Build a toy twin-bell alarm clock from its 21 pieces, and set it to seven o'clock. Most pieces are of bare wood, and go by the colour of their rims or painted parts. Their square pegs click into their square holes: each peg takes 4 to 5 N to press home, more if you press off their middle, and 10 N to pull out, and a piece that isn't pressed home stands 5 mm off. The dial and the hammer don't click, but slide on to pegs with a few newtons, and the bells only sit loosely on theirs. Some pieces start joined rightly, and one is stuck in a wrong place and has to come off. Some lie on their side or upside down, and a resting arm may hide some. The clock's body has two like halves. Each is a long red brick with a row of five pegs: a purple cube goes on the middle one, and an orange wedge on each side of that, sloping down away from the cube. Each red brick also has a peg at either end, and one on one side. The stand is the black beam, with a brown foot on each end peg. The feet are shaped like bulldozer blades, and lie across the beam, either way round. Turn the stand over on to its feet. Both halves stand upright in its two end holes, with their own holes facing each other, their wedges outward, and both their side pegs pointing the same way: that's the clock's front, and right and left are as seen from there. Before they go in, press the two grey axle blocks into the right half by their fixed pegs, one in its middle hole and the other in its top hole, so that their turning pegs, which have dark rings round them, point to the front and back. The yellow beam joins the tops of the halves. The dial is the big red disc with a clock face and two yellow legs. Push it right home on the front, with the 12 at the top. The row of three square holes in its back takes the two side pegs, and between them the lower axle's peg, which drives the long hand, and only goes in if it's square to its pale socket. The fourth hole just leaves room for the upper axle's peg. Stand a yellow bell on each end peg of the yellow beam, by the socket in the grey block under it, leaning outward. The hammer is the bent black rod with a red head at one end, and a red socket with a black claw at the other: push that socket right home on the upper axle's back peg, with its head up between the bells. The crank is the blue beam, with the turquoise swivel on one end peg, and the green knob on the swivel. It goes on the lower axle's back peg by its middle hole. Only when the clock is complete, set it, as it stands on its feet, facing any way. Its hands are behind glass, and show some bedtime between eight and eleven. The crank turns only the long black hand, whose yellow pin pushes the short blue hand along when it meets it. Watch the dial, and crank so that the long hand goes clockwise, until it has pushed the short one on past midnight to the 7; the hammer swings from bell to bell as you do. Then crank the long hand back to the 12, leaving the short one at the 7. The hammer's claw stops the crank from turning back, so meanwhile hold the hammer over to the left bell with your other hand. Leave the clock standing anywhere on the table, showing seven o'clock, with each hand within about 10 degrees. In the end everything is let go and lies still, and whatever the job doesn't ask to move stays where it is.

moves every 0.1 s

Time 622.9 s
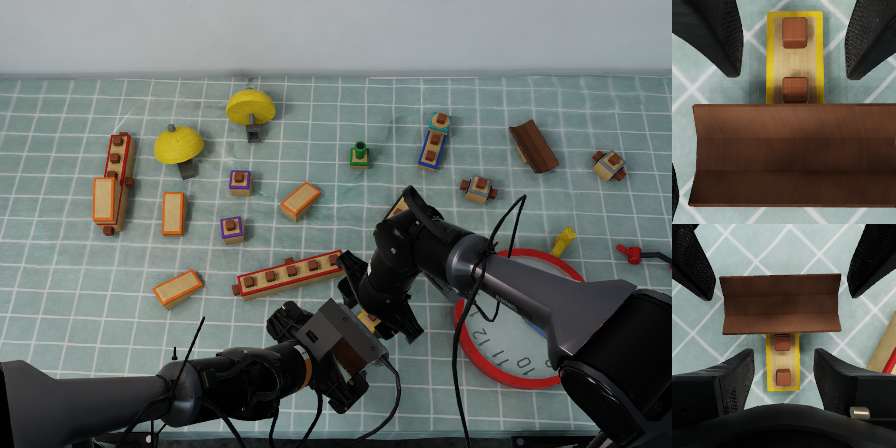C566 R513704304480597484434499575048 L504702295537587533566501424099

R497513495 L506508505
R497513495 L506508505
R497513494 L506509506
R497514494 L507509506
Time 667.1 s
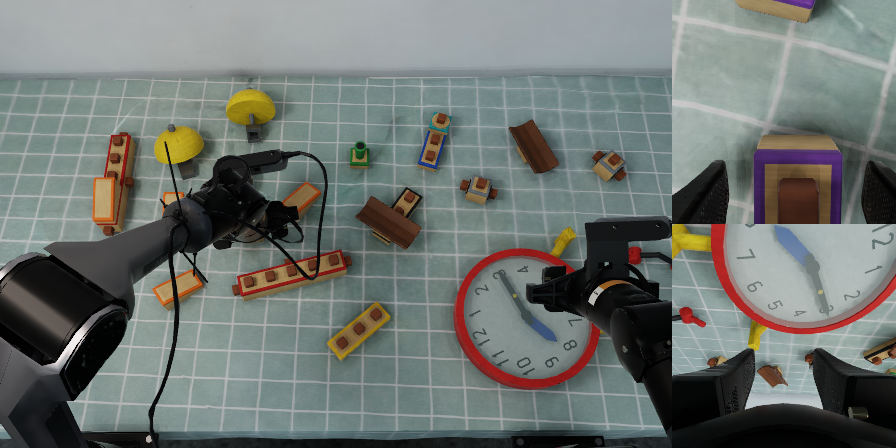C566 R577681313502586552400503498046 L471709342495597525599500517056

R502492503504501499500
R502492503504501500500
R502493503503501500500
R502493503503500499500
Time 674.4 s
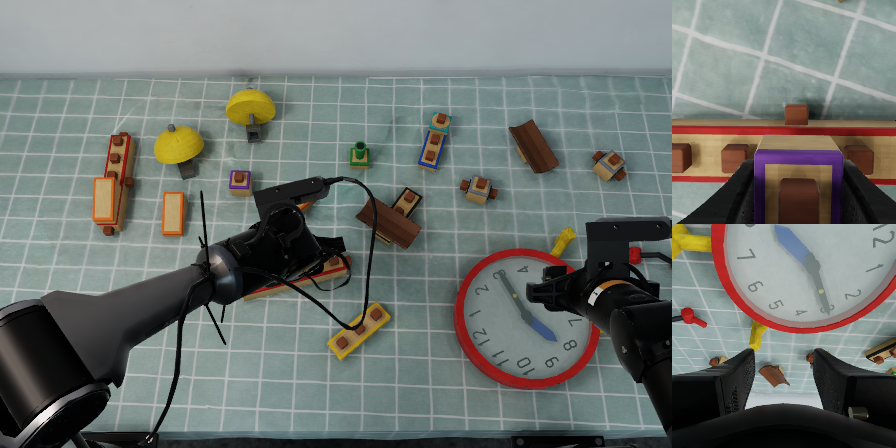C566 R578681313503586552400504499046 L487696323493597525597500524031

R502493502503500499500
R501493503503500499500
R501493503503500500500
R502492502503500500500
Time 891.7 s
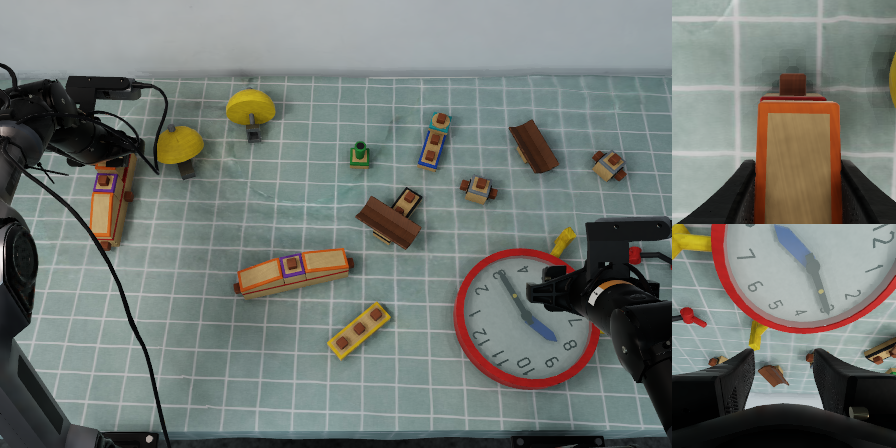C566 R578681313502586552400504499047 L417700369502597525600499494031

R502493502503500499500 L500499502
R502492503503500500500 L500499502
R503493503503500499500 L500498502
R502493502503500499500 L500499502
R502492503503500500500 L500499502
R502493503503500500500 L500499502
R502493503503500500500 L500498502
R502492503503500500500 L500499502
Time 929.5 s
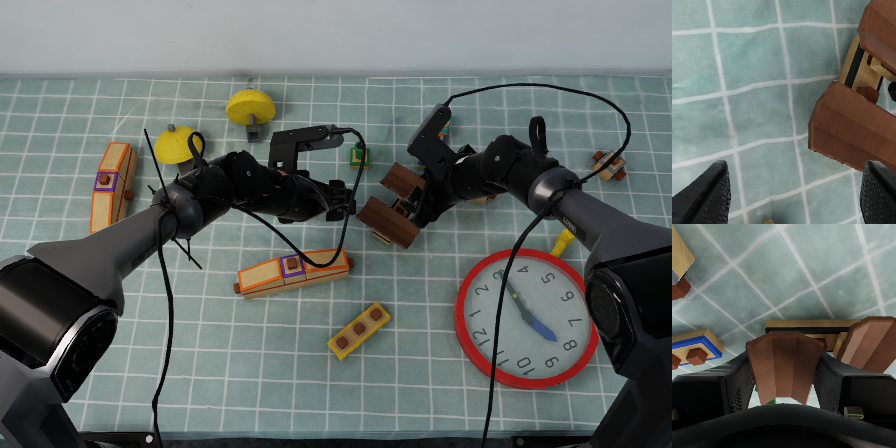C566 R533703353460588527442498418043 L504694344553581524585451480054

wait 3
R501501501
R501502500
R501503500
R501503500
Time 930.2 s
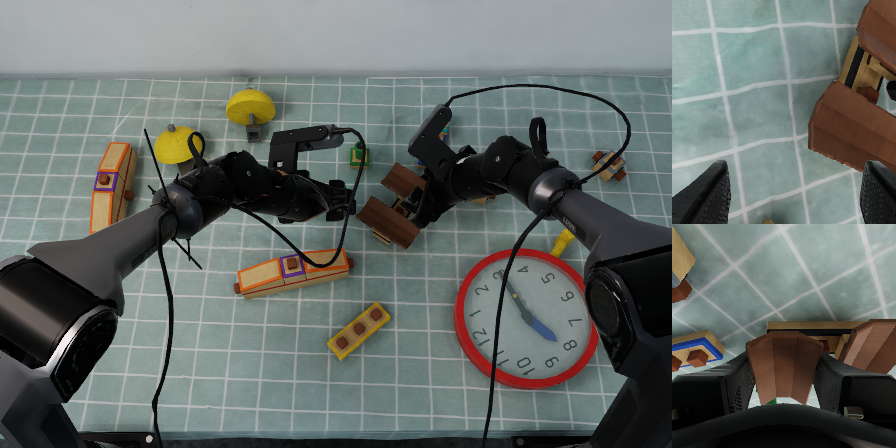C566 R533704353460587527442499419043 L504694344553581524585451480054

R500503500
R500503499
R501505499
R501507499
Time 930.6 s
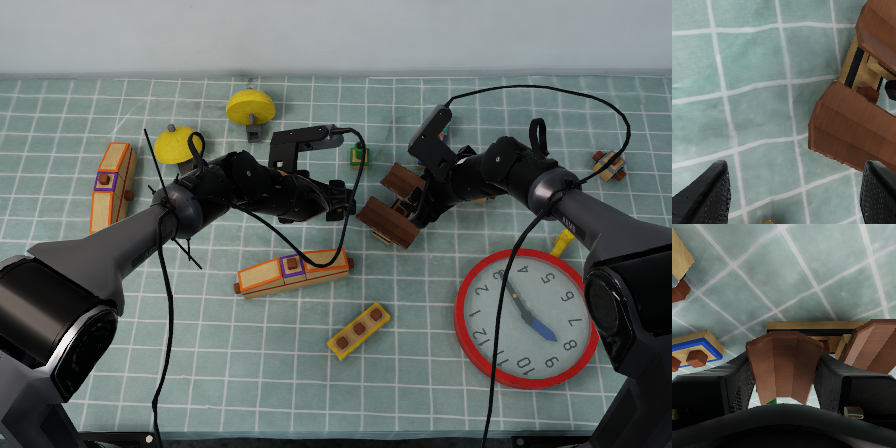C566 R533704353460587527442499419043 L504694344553581524585451480054

R501506499
R501504500
hold
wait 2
R501510496498501500490
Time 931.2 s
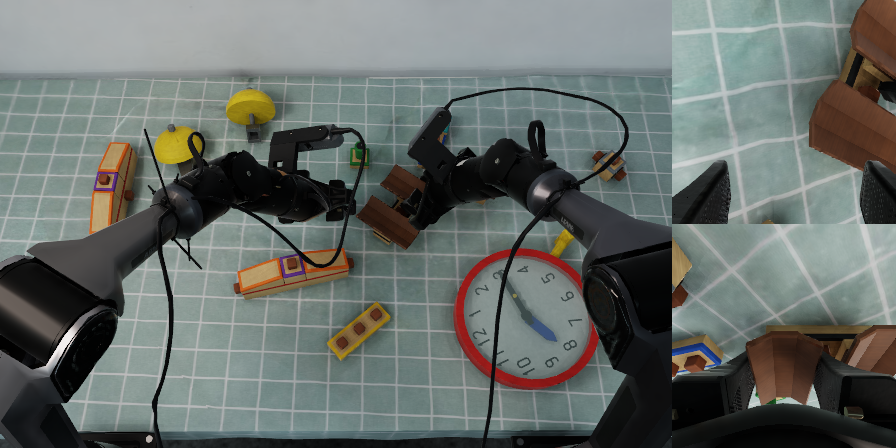C566 R533705353460587527442499419043 L504694344553581524585451480054

R501518492496501499490
R502524488494500498490
R503528484492499497490
R504533481490498496490
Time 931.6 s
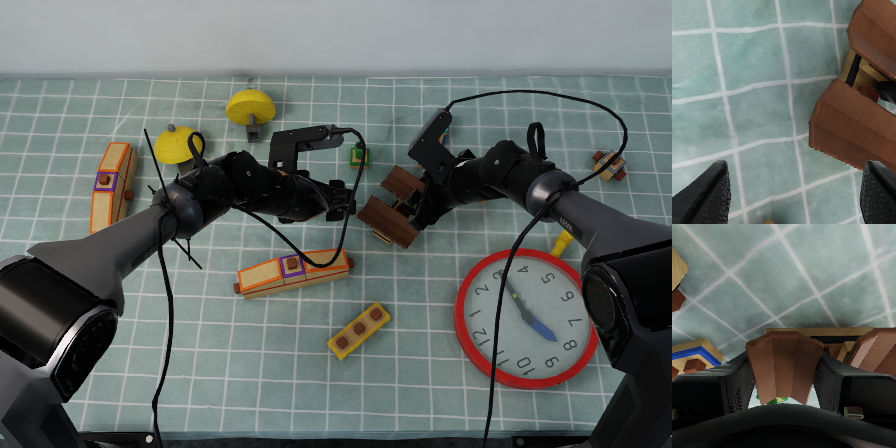C566 R533706353459587528441498419043 L504694344553581524585451480054

R505539477489498496490
R504538478489498496490
R505536478489498496490
R504534479490498496490
R504534479490498496490
R502522486494498497490
R500510494497499499490
R500505497499500499490
R499498501501500500490
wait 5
R501511494497499498490
R502520489494499497490
R504530483491499496490
R506540477488498495490
R508549472486497495490
R509558466483496494490
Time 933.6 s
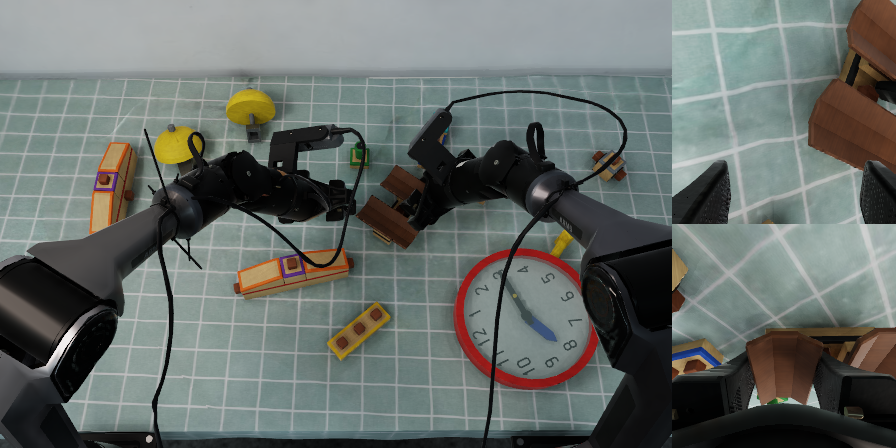C566 R533706353460587528440498420043 L504694344553581524585451480054

R508552468485496494490
R507550469485496494490
R508549470485497494490
R508549470486497494490
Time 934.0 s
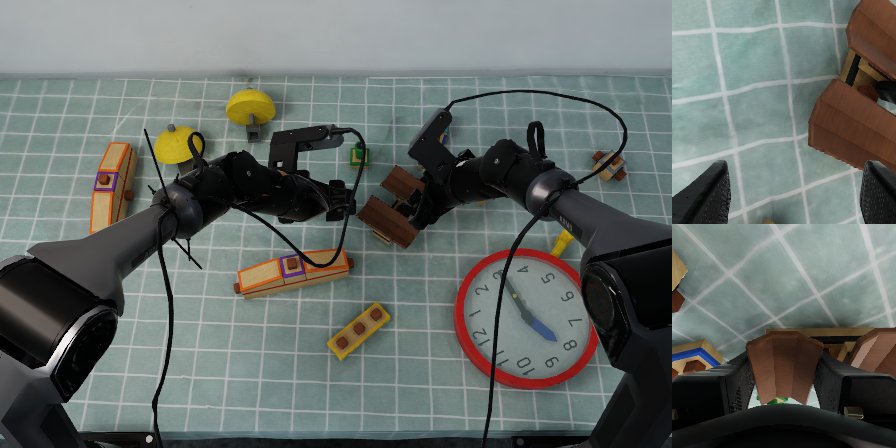C566 R533706353459587527441497420043 L504694344553581524585451480054

R505530481492498496490
R502511493497499498490
R501500500501500499490
R500494505503501500490
R500497503
hold
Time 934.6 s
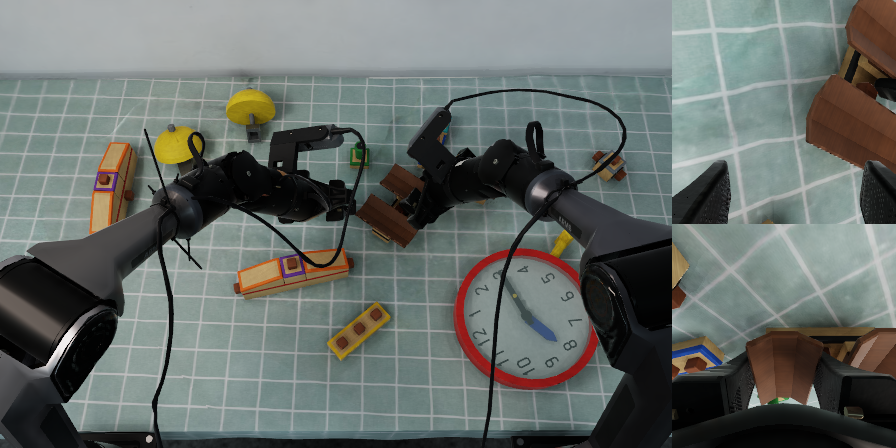C566 R533706354460587528440499420043 L504694344553581524585451480054

hold
hold
hold
hold
R500500499500500500514
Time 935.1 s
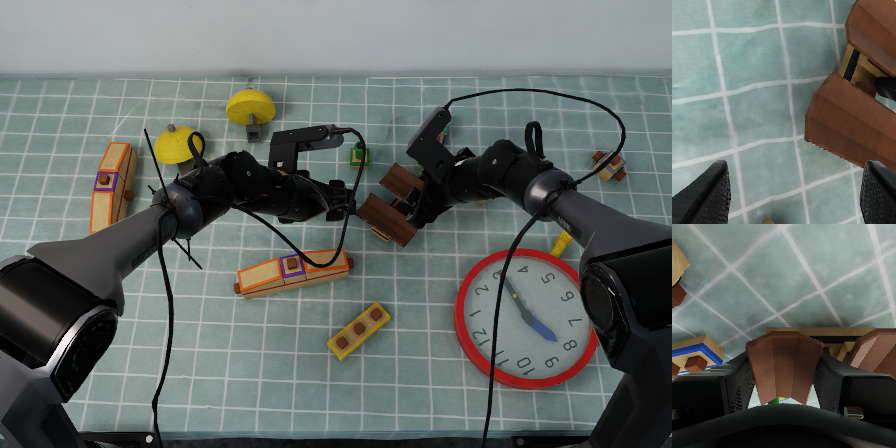C566 R533706354460587529440499420043 L504694344553581524585451480054

R500500499500500500510
R500500499500500500507
R500500497
R499500497
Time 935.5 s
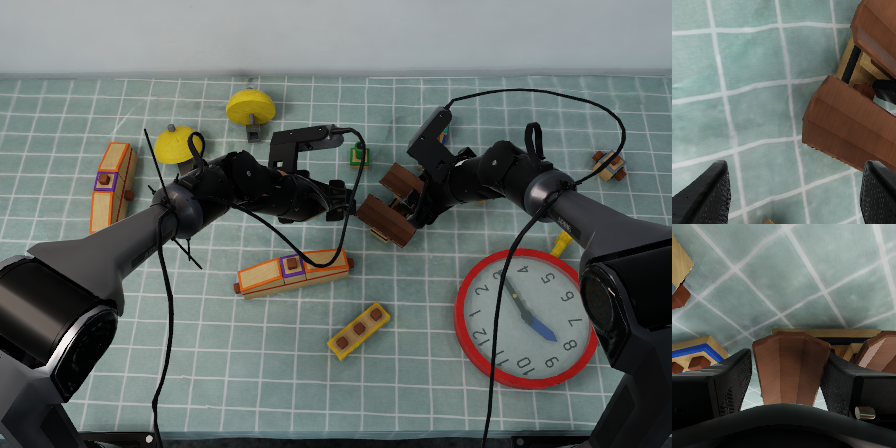C566 R533706355461587530440500420052 L504694344553581524585451480054

R499500497
R497497498
R496494499
R495492500
R495489502499500501500
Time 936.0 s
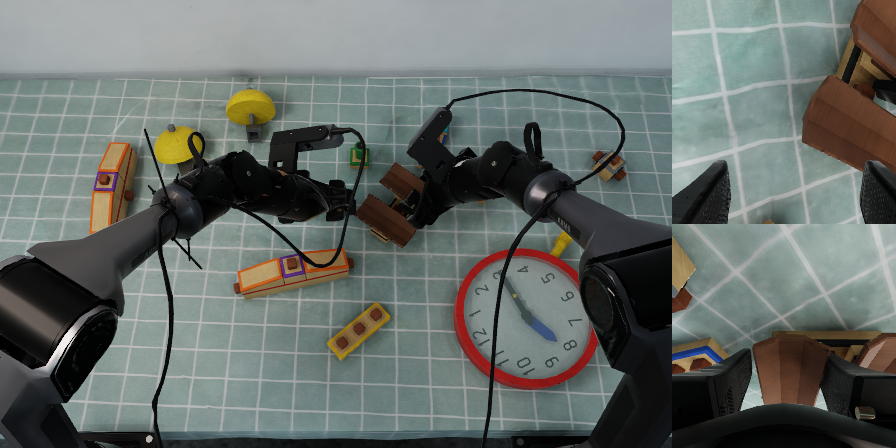C566 R534706355462587530439500421052 L504694344553581524585451480054

R495489503
R495489503
R495490502
R496491502
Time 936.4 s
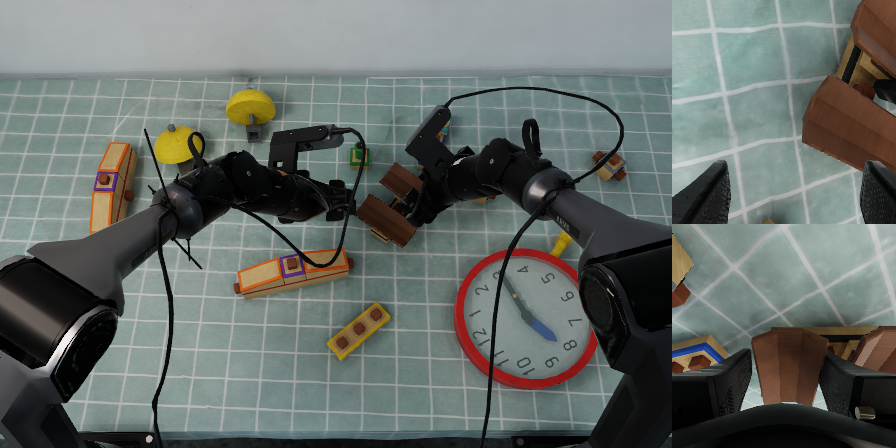C566 R533706355462588529439499421052 L504694344553581524585451480054

R496491502
R496491502
R496492502
R496492502
R496492502
R496492502
R496492502
R497493501
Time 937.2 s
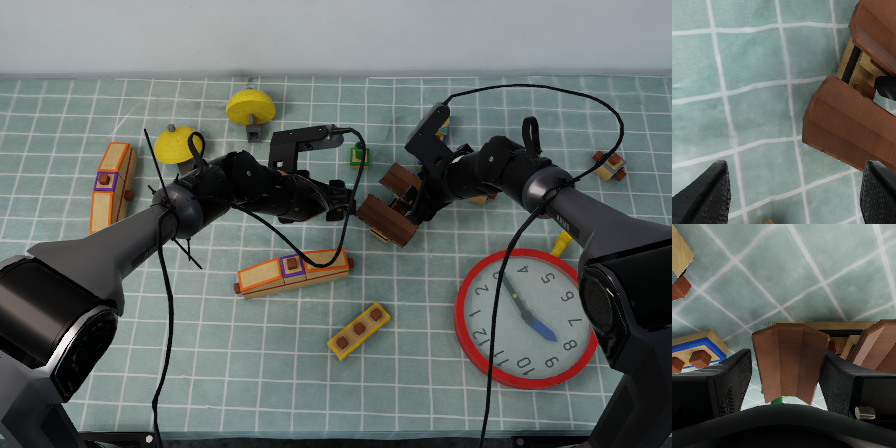C566 R532705355461587529439499420052 L504694344553581524585451480054

R499495501
R499496500
R500497500
R500497500
R500497500
R500498500
R500498500
hold
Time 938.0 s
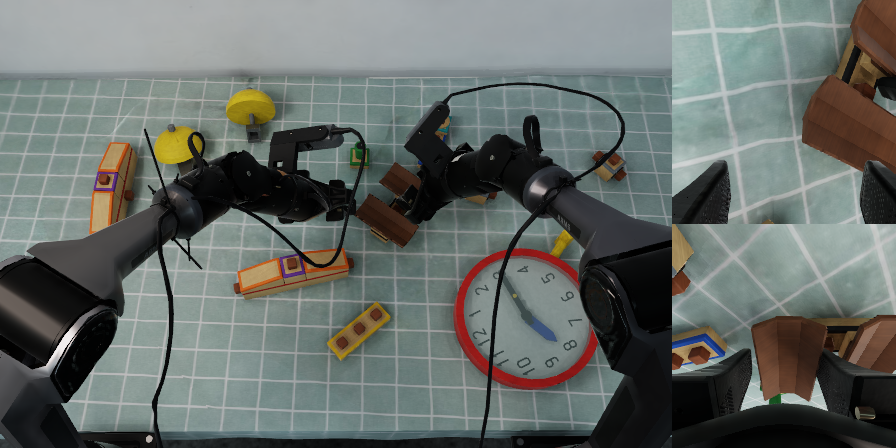C566 R532704355461587529440499420052 L504694344553581524585451480054

hold
R500499500500500501460
R500499500500500501460
R499499500500500500460
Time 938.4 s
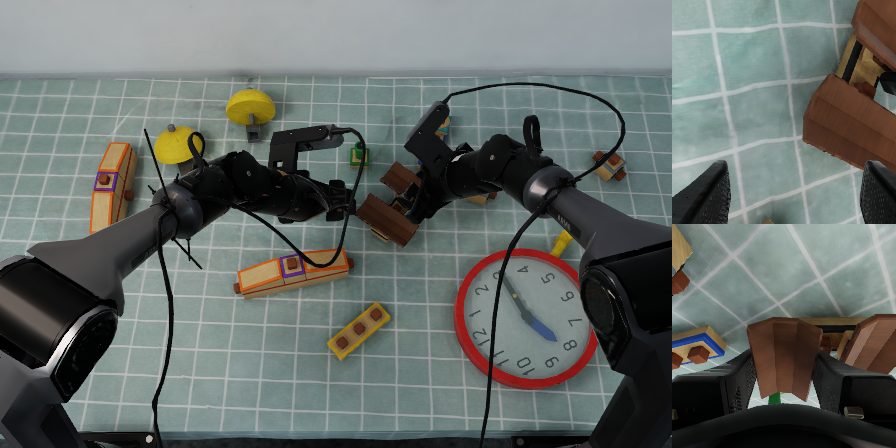C566 R532704355460587529440499420043 L504694344553581524585451480054

R499499500500500500460
R499499500500500500460
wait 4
R500510496495500496490
R501521491491500492490
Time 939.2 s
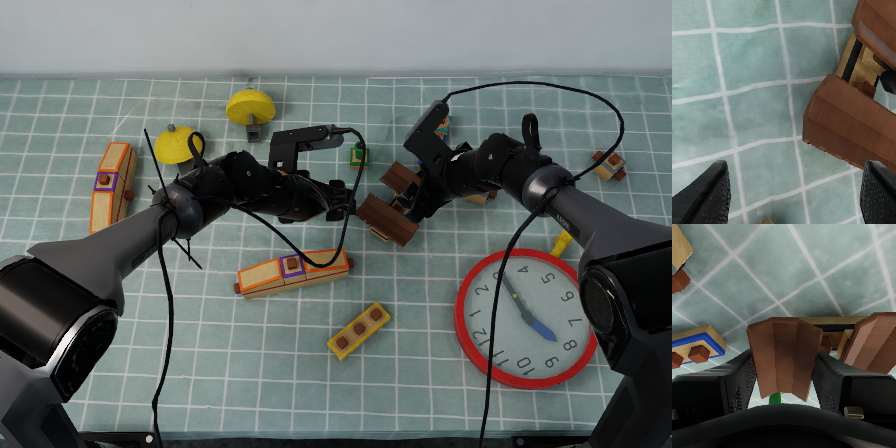C566 R532704355462588528439499420043 L504694344553581524585451480054

R502529487489499492490
R505535482488499494490
R506543477487498495490
R507550473485498495490
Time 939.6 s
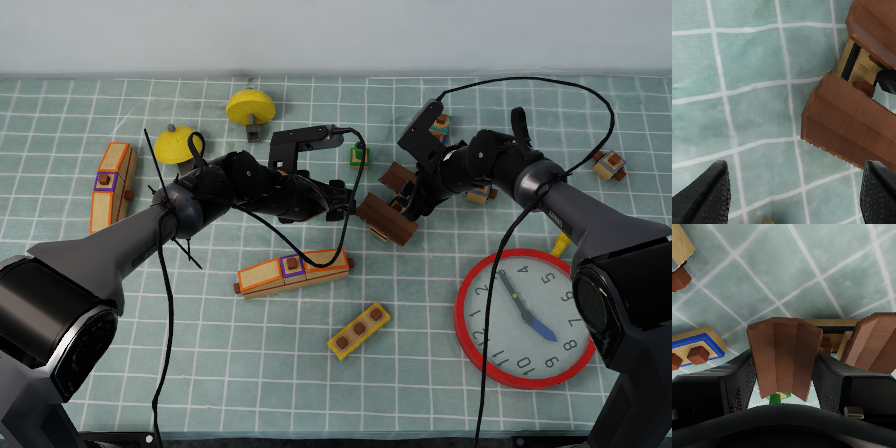C566 R532704355465590526439499420043 L504694344553581524585451480054

R507548474485498495490
R507547474486498495490
R507544475487498495490
R506544475487498495490
R504529484491499497490
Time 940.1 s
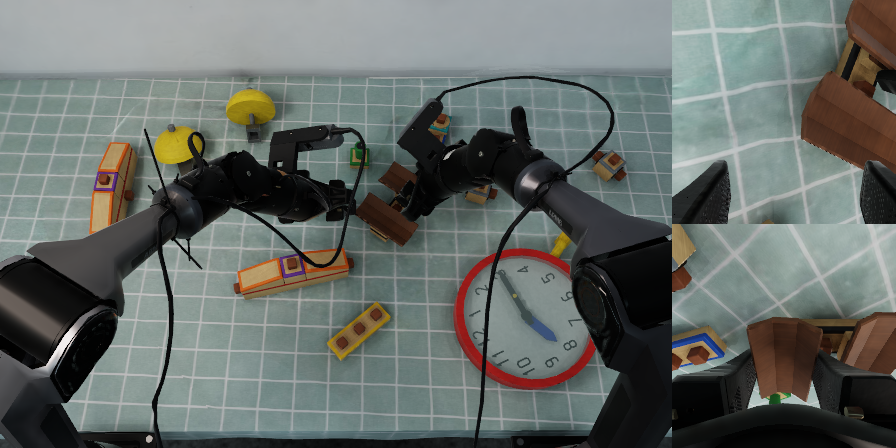C566 R532704355465590525440499420043 L504694344553581524585451480054

R502513492496500499490
R501508497498501499490
R500500502501501500490
hold
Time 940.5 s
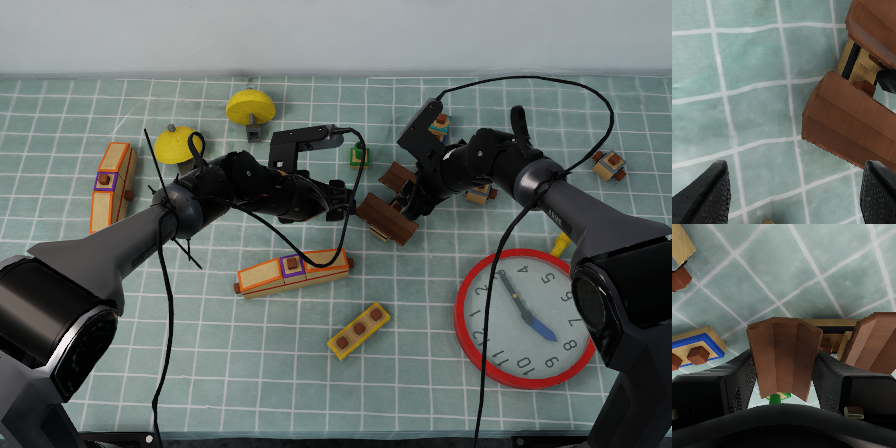C566 R532704355465590525440499420043 L504694344553581524585451480054

R500503499
R500503499
R500503499
R500503499
R500503499
R500503499
R500503499
R500503499
R500503499
R500502499
R501502499
R501502499
R501502499
R501502499
R501502499
R501502499
R501502499
R501502499
R501502499
R501502499
hold
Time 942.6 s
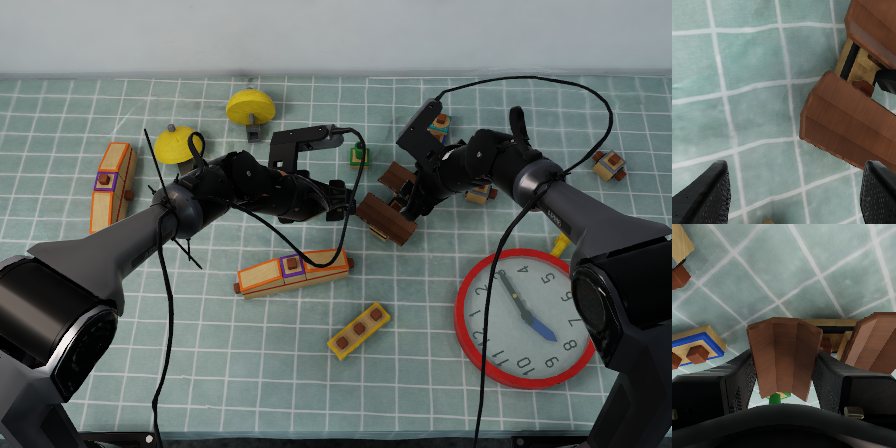C566 R532704355465590526439499420043 L504694344553581524585451480054

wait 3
R501512494496500499490
R502523489493500498490
R504533483490500497490
R506542477487499496490
R508552472484499494490
R509560467482498493490
R509554469483498494490
R509552469484498494490
R508552470484498494490
R508552470484499494490
R505533480490499497490
R502513492496500499490
R500503498499501500490
R498496504501502501490
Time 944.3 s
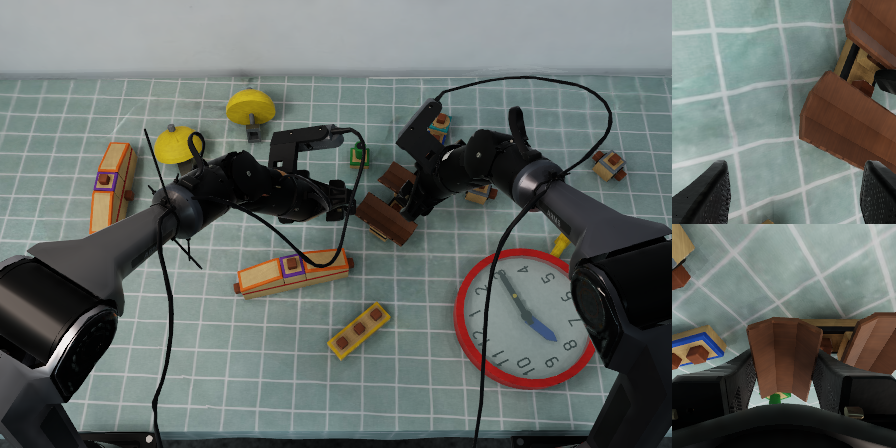C566 R531704355466590526439500421043 L504694344553581524585451480054

R499499503
hold
hold
hold
hold
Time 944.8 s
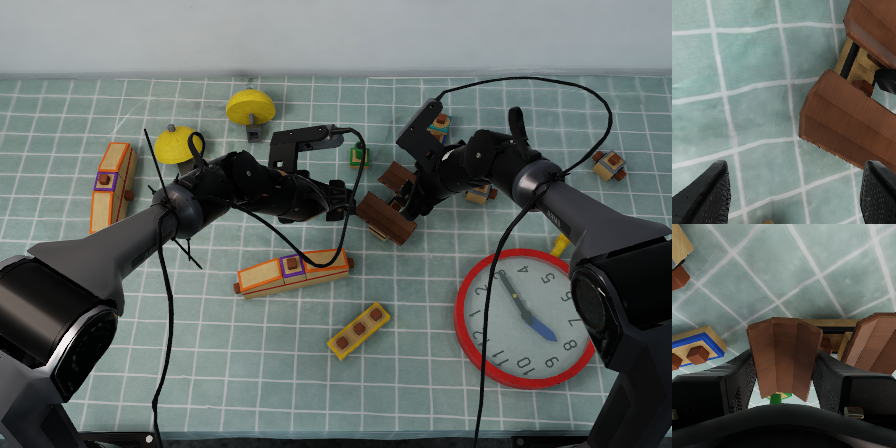C566 R531704356466590526439499421043 L504694344553581524585451480054

R499501501500500500514 L500500500500500500540
R499501500500500500511 L500500500500500500540
R500501500500500500508 L500500500500500500530
R500496502 L500500500500500500511
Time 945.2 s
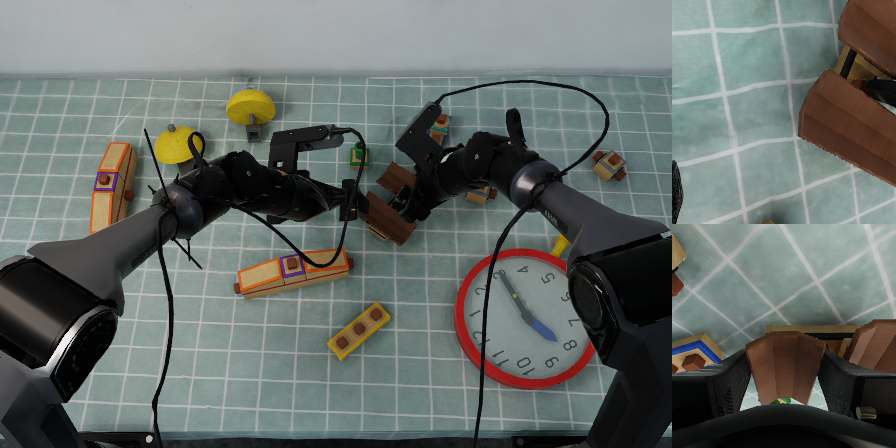C566 R531706355466591525438498421053 L504694344553581524585451480097

R499495503
R499495503
R500495503
R499495502
R503489500
R506483499502501501500
R514474493502505501500 L500503502503500502500
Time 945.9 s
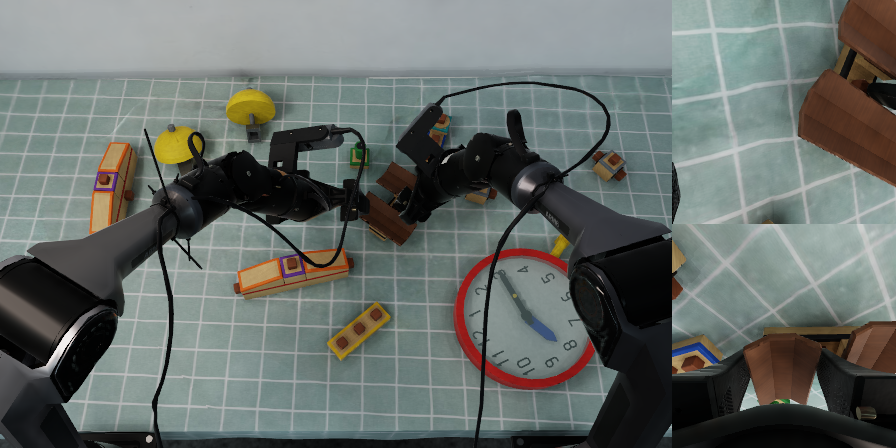C566 R532705354466591525438498422053 L504694344553581524585451480098

R522464489502508501500 L501507504506501504500
R534454483503514500500 L504512508513502507500
R543450478503519500500 L505517510518503510500
R548452471504523501500 L510518511525506512500
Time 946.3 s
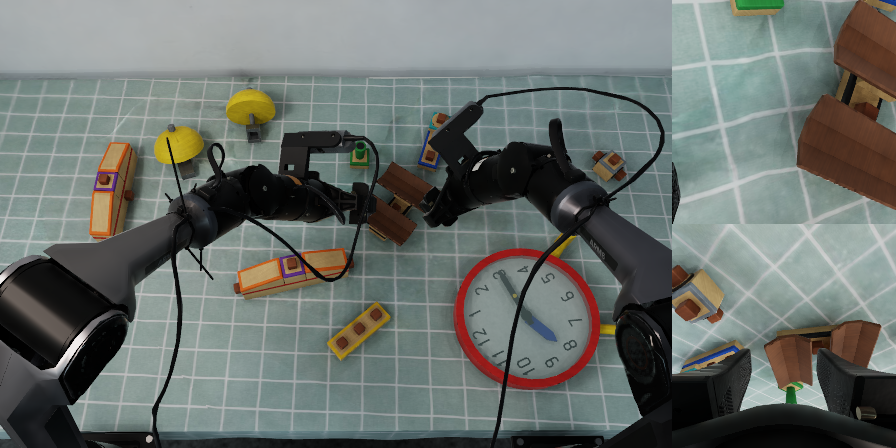C566 R543693347471590531425499433053 L507696347549580536587460472098

R550455467504525501500 L515516512531508513500
R550462462505526502500 L523509510535510512500
R550466459506527502500 L529502507536512510500
R549472457507528502500 L532496502532513505500
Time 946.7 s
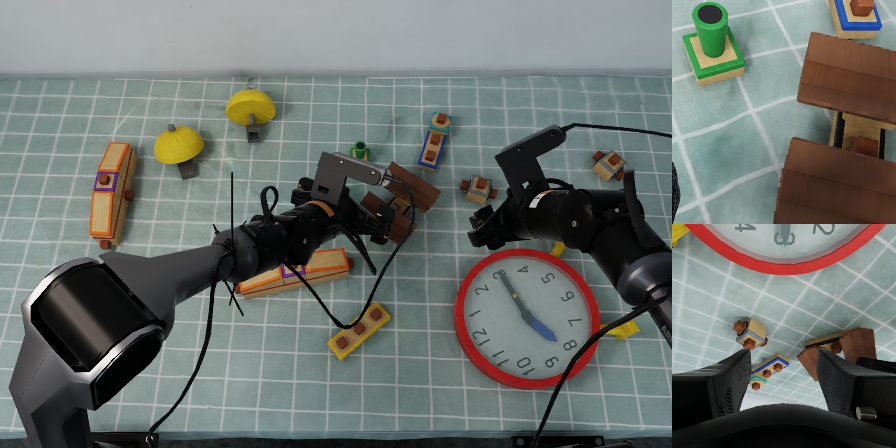C566 R559683334481589542409501459053 L515699350546567558586485451098

R547477456507528502500 L533493499528513502500
R541483460507526502500 L530494498522511500500
R535487464507523502500 L528497499518509499500
R528491472506518502500 L519501502511506500500
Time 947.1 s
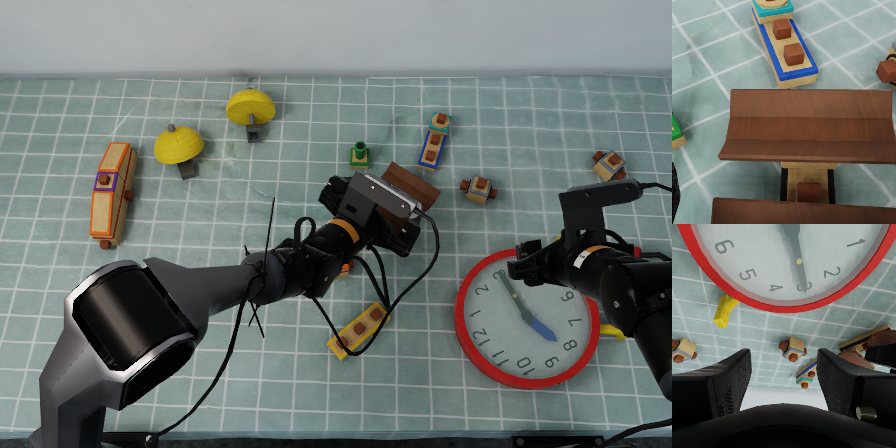C566 R571679320493585551401500486053 L525698350553552567579499439098

R523493477506515502500 L514503504506504500500
R516493484505511501500 L508500505503502500500
R511493489504508501500 L505498503
R507493495503504500500 L502497501
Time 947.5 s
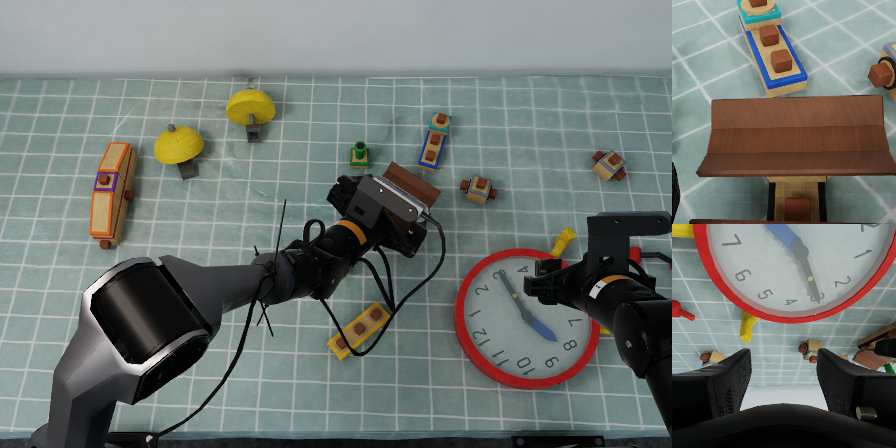C566 R576679315498584555400498499053 L528699351554551567578500437098

R504493498503502499500 L502497501
R503493500 L502498501
R502493500 L501497501
R502492501 L501497500
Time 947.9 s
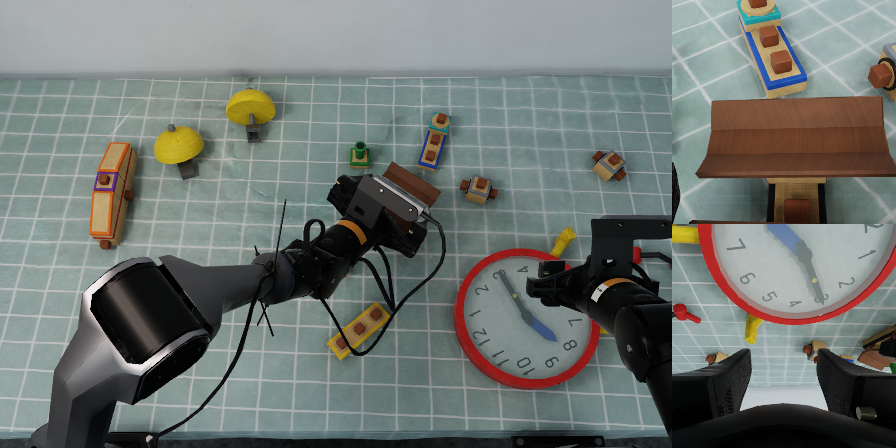C566 R577679314499584555400499501053 L528699351554551567578500437098

R501492501 L501498501
R501492501 L501498501
R501492501 L501498500
R501492501 L501498501
R500492501 L501498500
R500492501 L501497501
R501492501 L501498501
R501492501 L501498500
R501492501 L501498501
R500492501 L501498501
R500492501 L501498500
R500492501 L501498500
R501492501 L501498501
R501492501 L501498501
R501494501 L501498500
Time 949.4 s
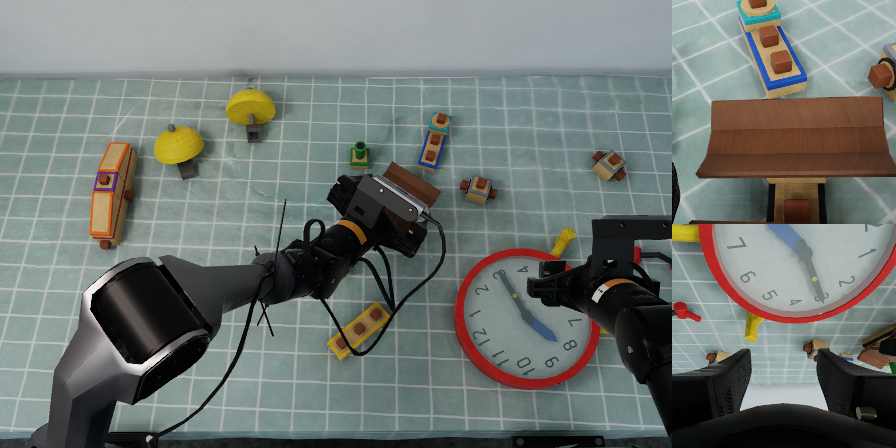C566 R577679314500583555400499501053 L528699351554551567578500437098

R501494501 L501498500
R500494501 L501498501
R500494501 L501498501
R500494501 L501498500
R501494501 L501498500
R501494501 L503499503502501498500
R501494501 L504501505501500497500
R500494501 L504502507501500496500
R500494501 L505501508501500495500
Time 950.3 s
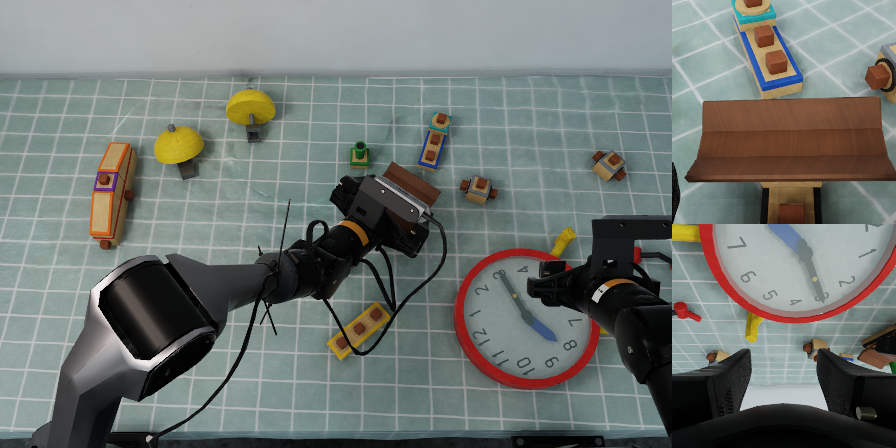C566 R577679314500583555400499501053 L529700351555549567578499437098

R500494501 L505501508501500495500
R500494501 L502499507501500496500
R500494501 L502500507
R500494501 L503501508
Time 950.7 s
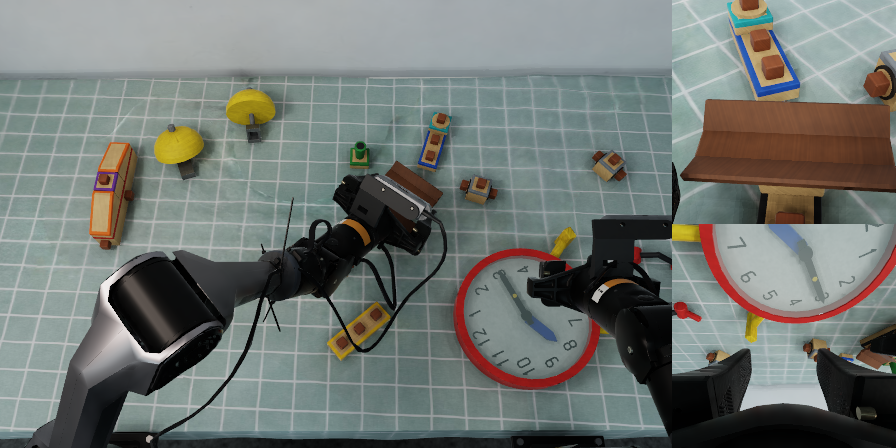C566 R577679314500583555400499501053 L530701352557548567577496437098

R501494501 L504501509
R501494501 L504501510
R501494501 L503501508
R500494501 L502502507
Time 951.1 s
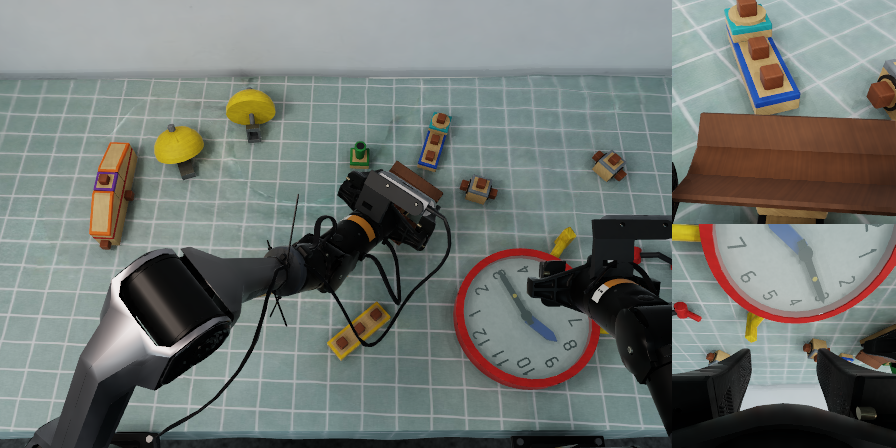C566 R577679314500583555400499501053 L532702355557547567577496437098

R500494501 L503503507
R500494501 L503503508
R500494501 L502503507
R500494501 L501502506
